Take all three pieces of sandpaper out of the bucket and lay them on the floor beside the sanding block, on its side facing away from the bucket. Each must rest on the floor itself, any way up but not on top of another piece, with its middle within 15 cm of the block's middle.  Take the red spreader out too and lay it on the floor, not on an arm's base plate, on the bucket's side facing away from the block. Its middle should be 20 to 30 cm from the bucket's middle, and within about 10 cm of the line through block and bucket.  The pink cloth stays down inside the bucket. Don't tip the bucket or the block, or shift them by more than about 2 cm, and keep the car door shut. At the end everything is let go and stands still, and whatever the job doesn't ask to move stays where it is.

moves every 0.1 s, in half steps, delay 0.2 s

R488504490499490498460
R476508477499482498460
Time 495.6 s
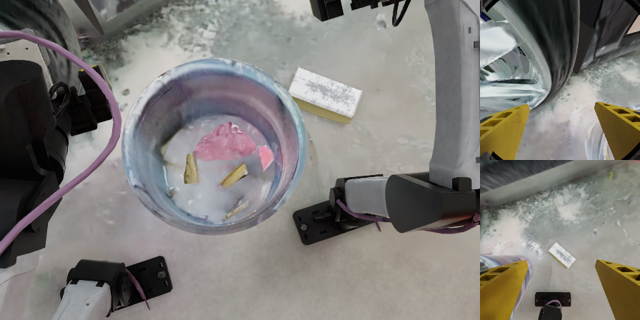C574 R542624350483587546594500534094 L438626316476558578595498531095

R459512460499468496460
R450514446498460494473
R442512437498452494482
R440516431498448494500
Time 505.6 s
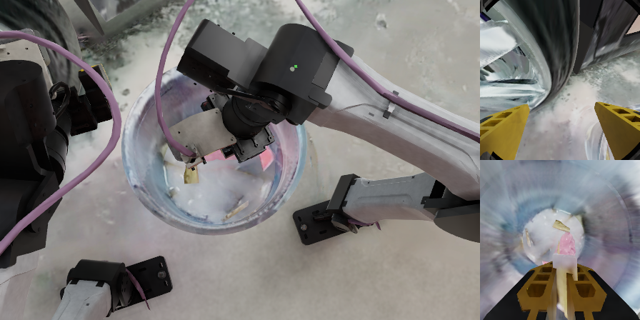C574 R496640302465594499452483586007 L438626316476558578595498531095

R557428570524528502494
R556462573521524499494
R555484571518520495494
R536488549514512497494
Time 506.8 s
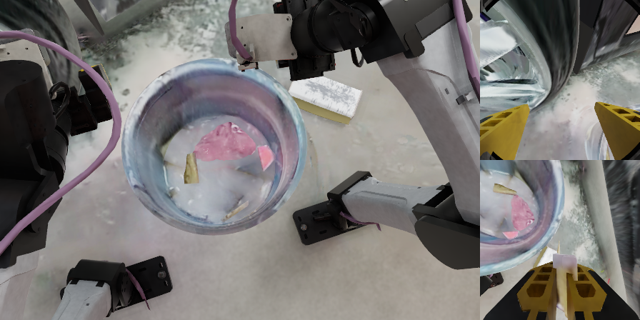C574 R517630332468589533484460590007 L438626316476558578595498531095

R513526551520504507494
R515530556520504507494
R525544561519508506494
R515528552517504506494
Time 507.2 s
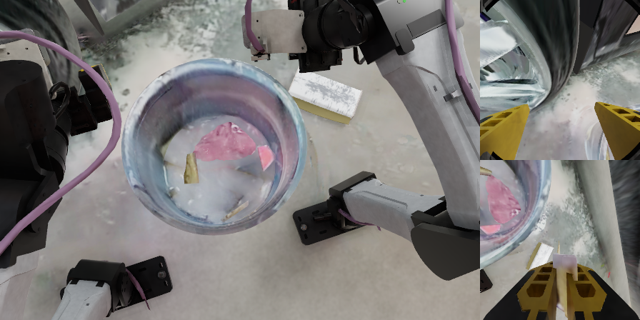C574 R523637339471587539489457589007 L438626316476558578595498531095

R513528551520504507494
R517532556520504507494
R525546561519508506494
R515532550517504506494
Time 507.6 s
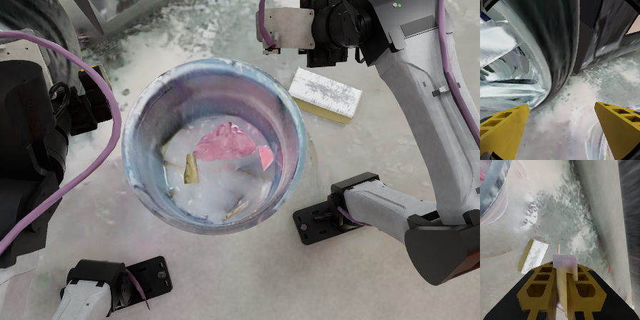C574 R528645346473586544494453588007 L438626316476558578595498531095

R514532553519504506494
R518538558520506507494
R526552563519508506494
R517540551517506504494
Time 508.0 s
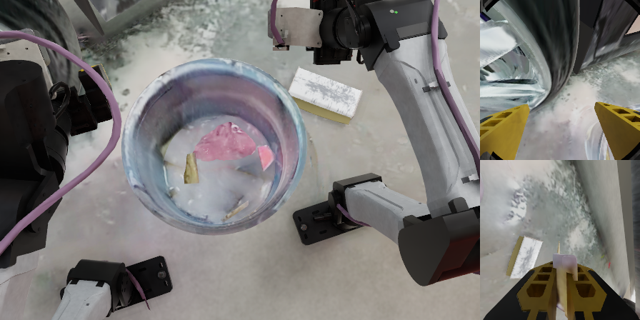C574 R533652352475583550499449586007 L438626316476558578595498531095

R514538553519504504494
R517540556521504505494
R527556560519508506494
R518542549517506504494
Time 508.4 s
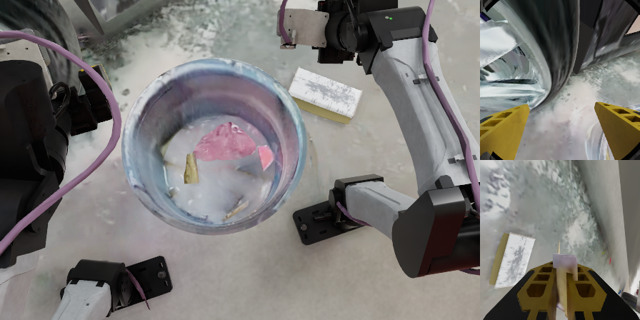C574 R538661359478581554503445583007 L438626316476558578595498531095

R513540551519506504494
R512542553523506504494
R519560555521508505494
R514548544517506504494
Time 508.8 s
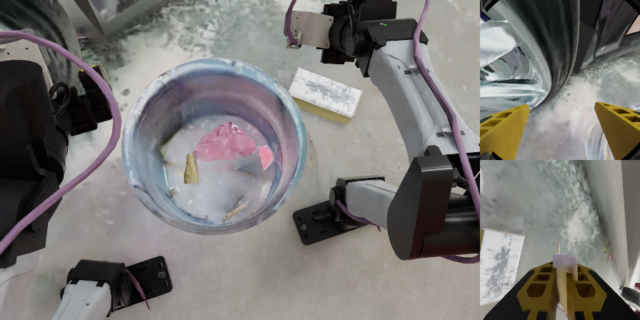C574 R542670365480579558507442581007 L438626316476558578595498531095

R507536542519504504494
R503524542520504503494
R503532535519504504494
R504534528514504503494
